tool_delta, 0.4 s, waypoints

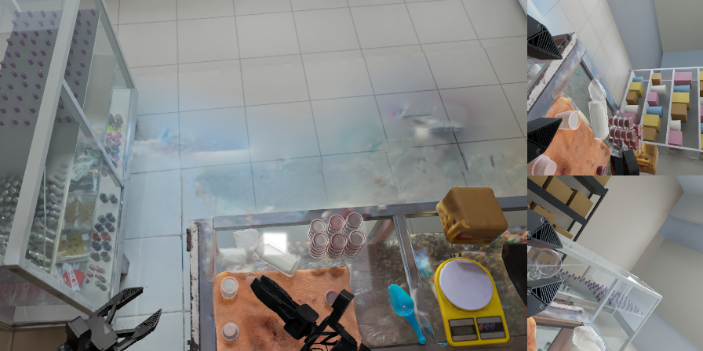R 4 1098 292, -74 5 67, 41 83 39, 35. L -260 1099 248, 67 34 66, 70 0 -72, 68. Camera 1258, 1 88 48, 100 -1 0

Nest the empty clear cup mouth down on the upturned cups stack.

R417447530503462474498 L500500500500500500501
